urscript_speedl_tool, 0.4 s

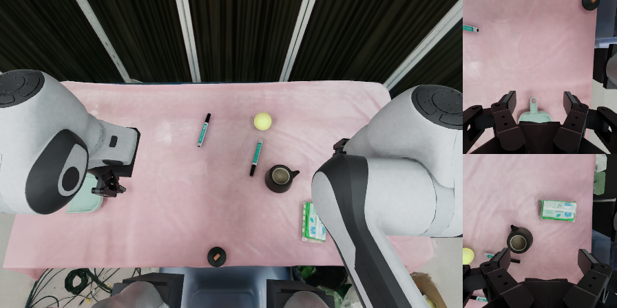R 243 562 157, 1 100 1, -8 1 -100, 85. L -255 572 176, 0 100 -2, -5 -2 -100, 62. Camera 881, 1 93 37, 100 -1 0

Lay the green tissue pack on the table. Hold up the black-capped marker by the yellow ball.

speedl(in_tool([0.010, 0.012, 0.058, -0.05, 0.02, 0.40]), a=5) # right
rq_move(0) # right
speedl(in_tool([0.084, -0.056, 0.053, 0.00, -0.01, 0.43]), a=5) # left
rq_move(120) # left
